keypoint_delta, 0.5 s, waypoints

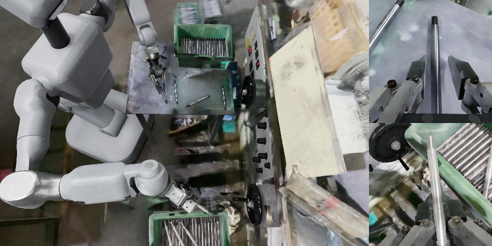R 37 911 13, 45 87 -21, -55 8 -83, 12. L -129 1098 604, 22 62 -75, -91 -14 -38, 27. Camera 1113, 0 94 35, 100 0 0

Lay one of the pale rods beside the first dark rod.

R442526597489505542524500556 L498484507495499499504500502
